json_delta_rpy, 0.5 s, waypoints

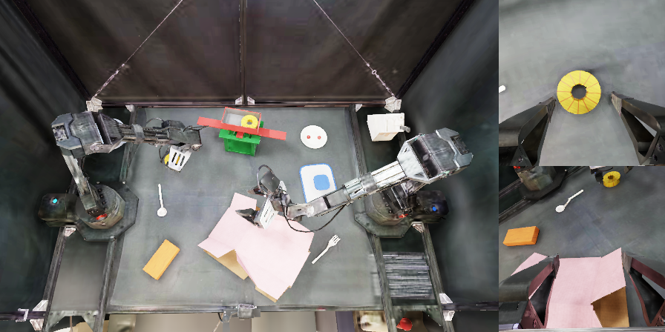R -17 3 147, 28 82 -50, 86 -45 -25, 73. L 191 252 24, 15 46 -87, 96 -28 1, 69. Camera -308 4 1033, 42 -2 -91, -2 -100 1

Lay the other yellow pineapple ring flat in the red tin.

{"right": {"position": {"x": -0.1, "y": 0.1, "z": 0.2}}, "left": {"position": {"x": -6.5, "y": 11.1, "z": -7.2}, "rotation": {"roll": 2.7, "pitch": 1.5, "yaw": 0.1}, "grip": 0.96}}
